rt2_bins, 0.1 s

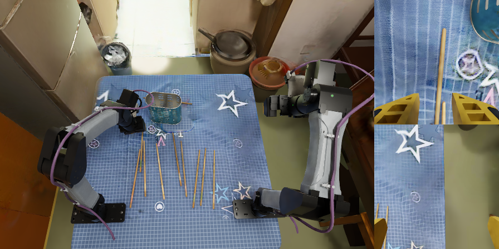R 274 -355 302, 46 0 -89, -2 -100 0, 93. L 336 178 50, 19 -14 -97, 9 -98 16, 28. Camera -110 -19 920, 47 -2 -88, -3 -100 1

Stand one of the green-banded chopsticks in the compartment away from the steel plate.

0 128 128 128 128 128 128 0 128 127 128 129 128 127 180
